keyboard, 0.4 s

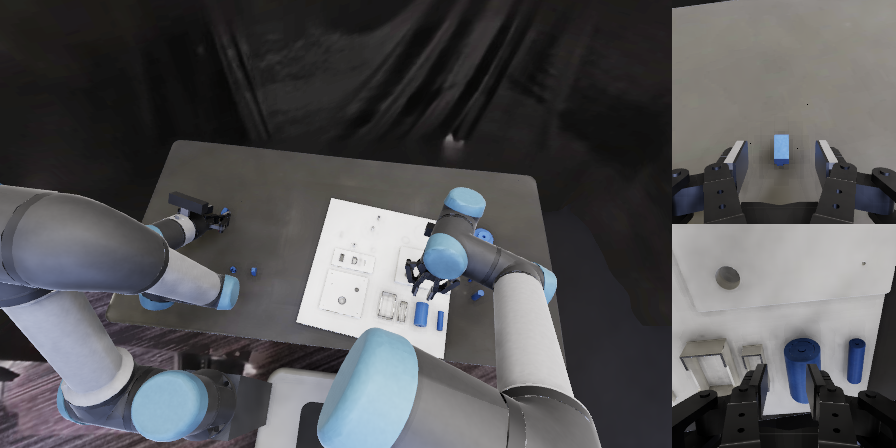R 235 874 241, -12 92 -38, 94 -2 -33, 28. L -320 896 470, 25 71 66, 94 -1 -35, 47. Camera 951, 2 90 44, 100 -2 0

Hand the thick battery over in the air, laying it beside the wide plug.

R> d6 f5 s17 k1 q4 j1
